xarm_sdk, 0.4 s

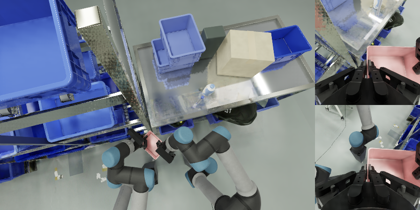R 198 90 215, -20 39 -90, 82 57 6, 3. L 313 164 212, 24 -52 -82, -83 -55 11, 4. Camera 241 102 1106, 26 -7 -96, -26 -97 0
right.set_servo_cartesian([197.9, 89.7, 214.6, 176.1, -25.8, 126.3])
right.set_gripper_position(32)
left.set_servo_cartesian([313.4, 164.0, 211.8, 172.5, -34.5, -52.4])
left.set_gripper_position(40)

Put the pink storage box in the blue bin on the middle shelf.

right.set_servo_cartesian([212.1, 102.0, 209.2, 176.7, -28.7, 125.0])
right.set_gripper_position(3)
left.set_servo_cartesian([330.0, 168.5, 199.8, 173.4, -33.7, -53.0])
left.set_gripper_position(0)
